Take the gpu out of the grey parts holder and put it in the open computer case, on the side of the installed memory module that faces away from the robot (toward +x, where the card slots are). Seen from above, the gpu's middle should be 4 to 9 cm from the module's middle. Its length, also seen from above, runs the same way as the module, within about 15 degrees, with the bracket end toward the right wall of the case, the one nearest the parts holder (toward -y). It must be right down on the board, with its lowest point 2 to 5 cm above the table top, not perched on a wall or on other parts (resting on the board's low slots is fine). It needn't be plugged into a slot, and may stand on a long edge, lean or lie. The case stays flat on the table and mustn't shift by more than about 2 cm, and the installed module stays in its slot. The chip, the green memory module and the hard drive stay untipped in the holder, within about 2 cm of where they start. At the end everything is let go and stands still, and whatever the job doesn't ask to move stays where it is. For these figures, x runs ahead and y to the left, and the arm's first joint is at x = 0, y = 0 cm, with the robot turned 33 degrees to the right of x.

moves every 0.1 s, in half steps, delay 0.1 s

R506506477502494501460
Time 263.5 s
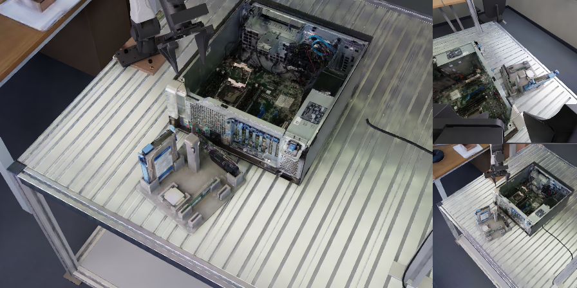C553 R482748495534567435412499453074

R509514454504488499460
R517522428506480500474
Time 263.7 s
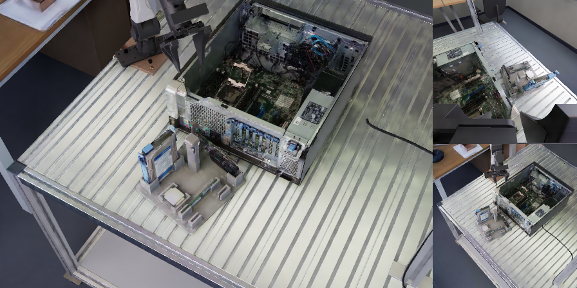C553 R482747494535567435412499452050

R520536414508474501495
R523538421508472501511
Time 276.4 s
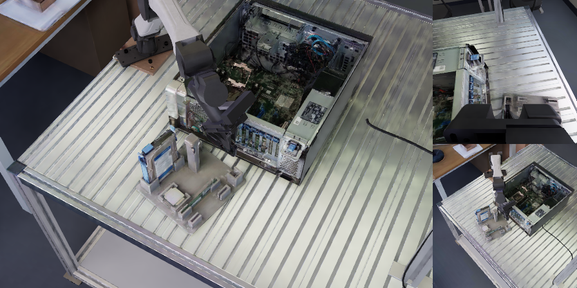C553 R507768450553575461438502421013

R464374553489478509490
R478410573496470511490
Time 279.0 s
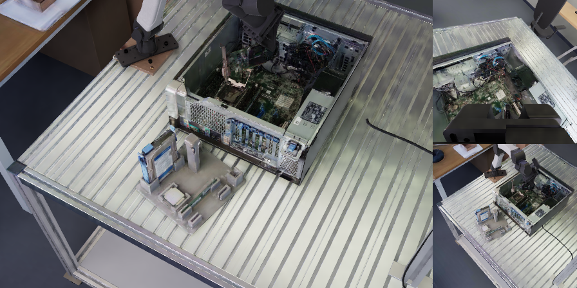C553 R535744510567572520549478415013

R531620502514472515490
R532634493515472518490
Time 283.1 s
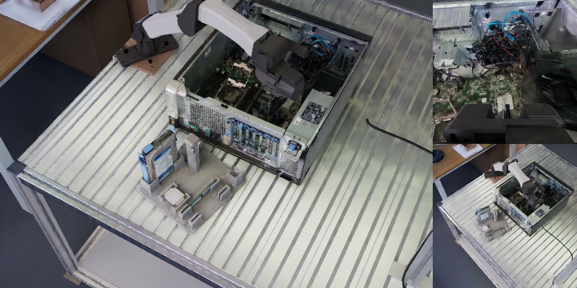C553 R546787508543574552579498438013

R496518499
R496524499
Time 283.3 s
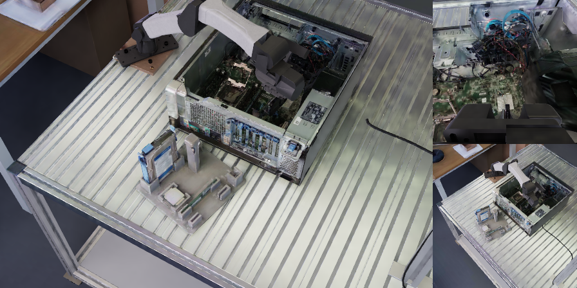C553 R546788508542574552579498438013

R496528499
R497530497
R501528496
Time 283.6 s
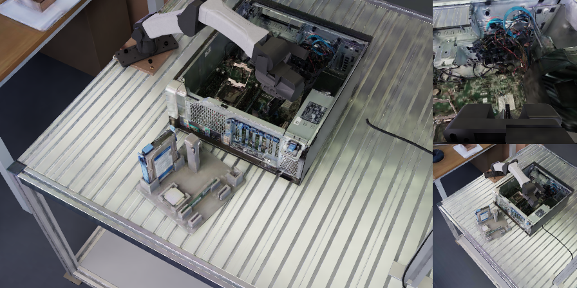C553 R545789508541574553579500438013

R502528492
R502528492
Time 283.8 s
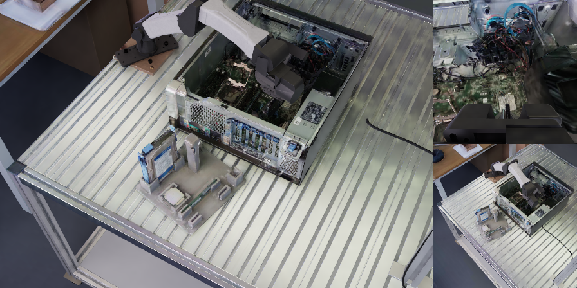C553 R545790508541574553579501438013

R502530492
R500500500500500500490
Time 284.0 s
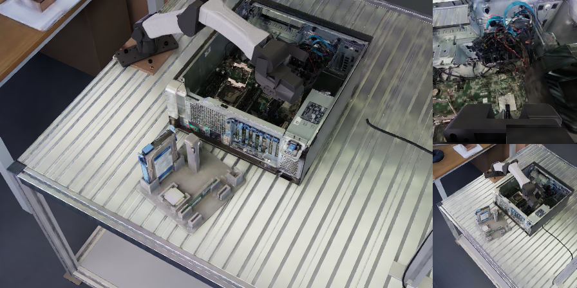C553 R545790508541574553579501438013

hold
hold
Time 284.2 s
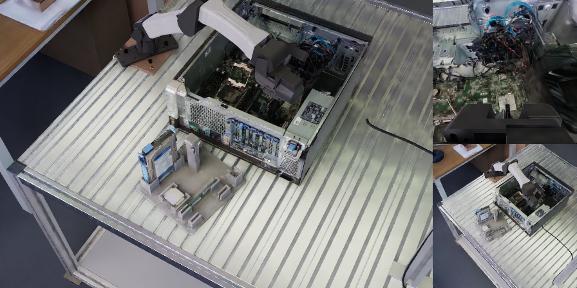C553 R545790508542574553579500438013

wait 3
R501502498500500500534
R500502500500500500534
R500502500500500500531
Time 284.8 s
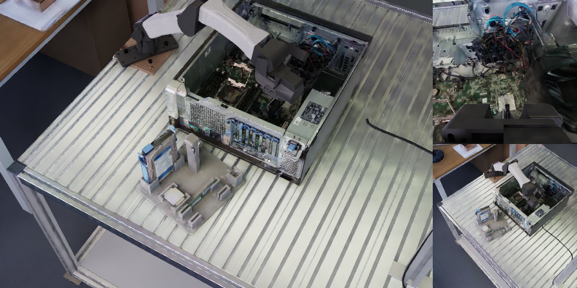C553 R546790508542574553579500438026

R497504501502500501510
R497504501
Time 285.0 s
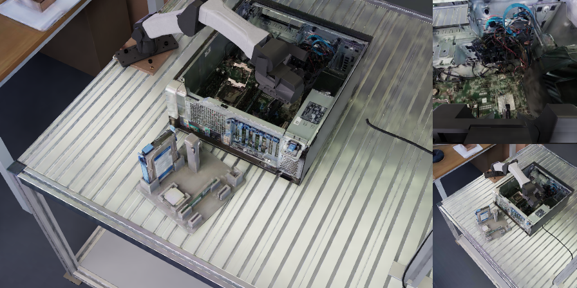C553 R546790508542574553579500438048

R497504501
R497504501
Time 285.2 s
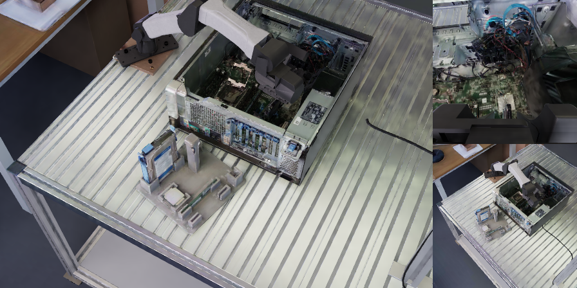C553 R546790508542574553578500438047

R498504499
R501496498498500499513
R503488497496500499513
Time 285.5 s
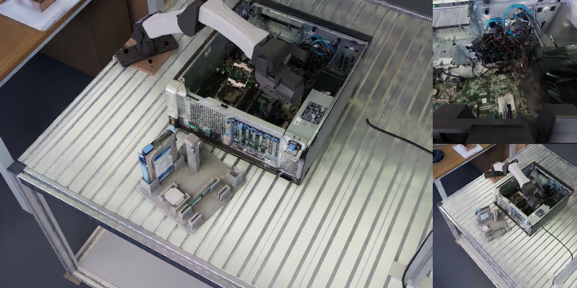C553 R546790508542574553579500438050

R506466496491500495507
R506444496489500490500
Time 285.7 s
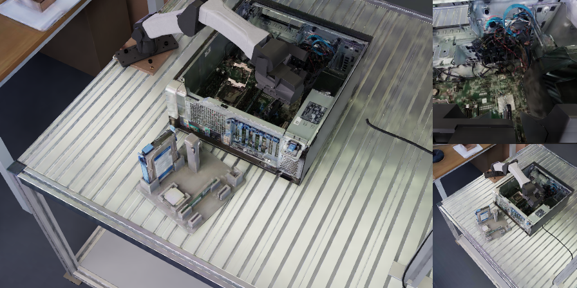C553 R546789508542574553579499438061

R503416497484500484500
R501386498478500476500
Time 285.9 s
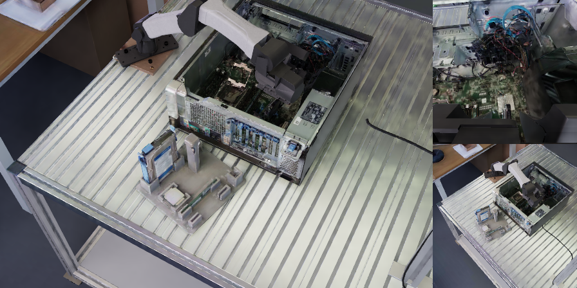C553 R546789508542574553579499438059

R477352494476512475500
R456336488476524477500
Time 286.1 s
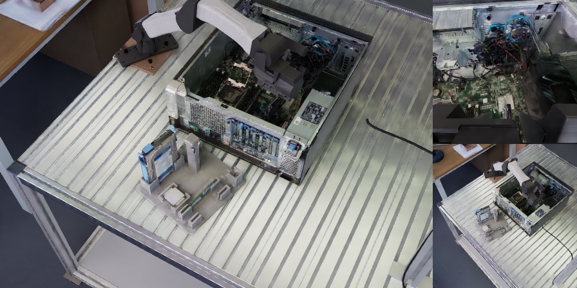C553 R545784509544574551578496438059

R442338477479536481500
R437350469480542483500
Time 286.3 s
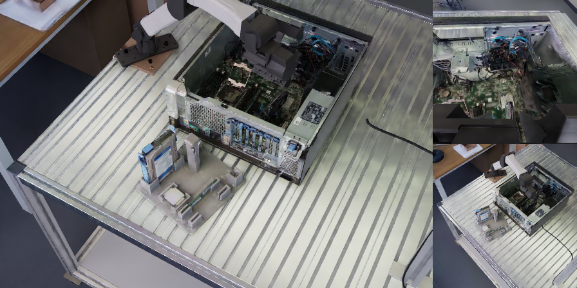C553 R541772509550574546575489435059

R456400475487532489500
R476446484489520494500
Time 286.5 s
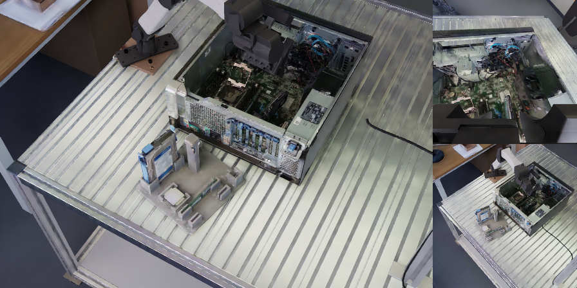C553 R537761507557572538568483429059

R493480489492512499500
R497492491494508500500
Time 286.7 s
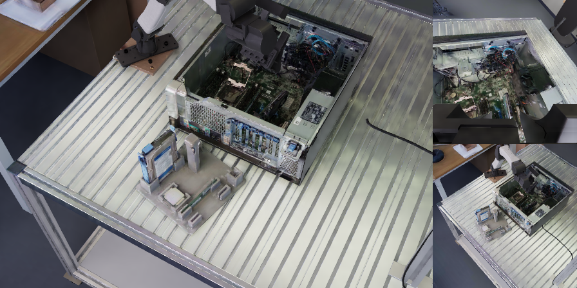C553 R535757506560572535565482426059

R497488491492506499500
R499488491492506499500
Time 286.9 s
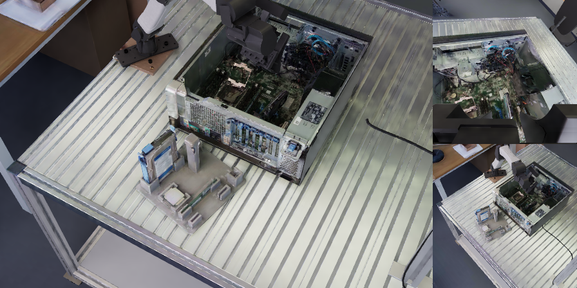C553 R535758506560572535565483426059

R498486493492504499500
R497484497492504498500
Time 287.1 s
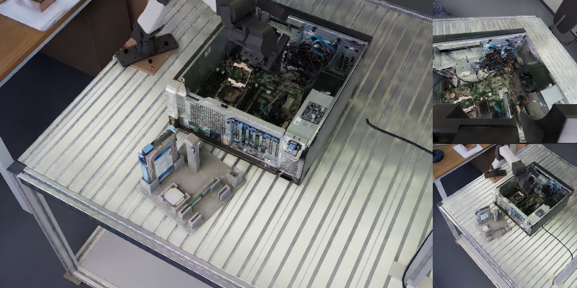C553 R535758506560573534564483425059

R496484499494502498500
R498486499
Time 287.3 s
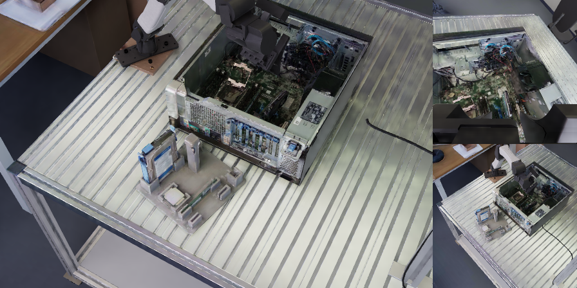C553 R534757505560573532563481424059

R501494498
hold
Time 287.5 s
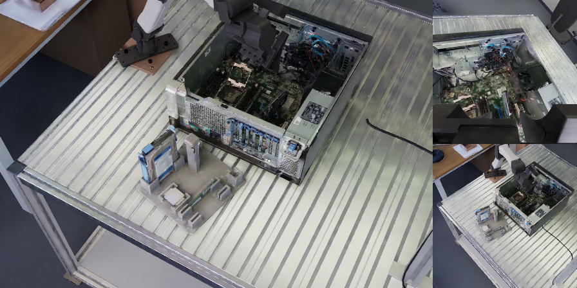C553 R534756505561573531562480424059

hold
hold
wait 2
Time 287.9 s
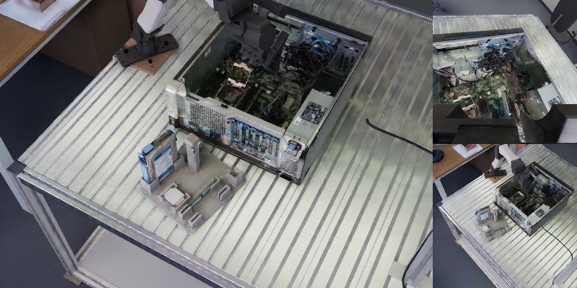C553 R534756505561573530562479425059

hold
R499506502
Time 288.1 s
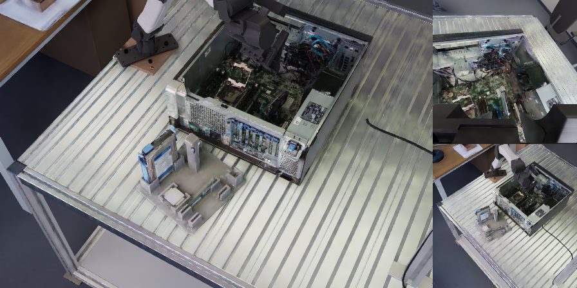C553 R534755505561573530562479425059

R499508502
R499508502
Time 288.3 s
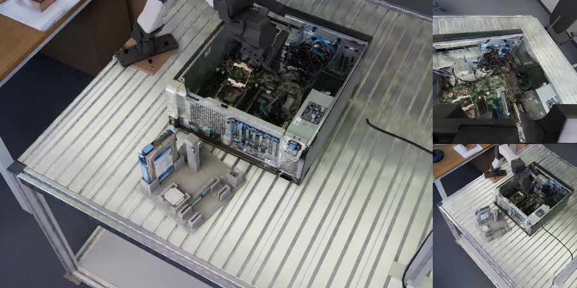C553 R535755505561573530562478425059

R499508502
R499508504
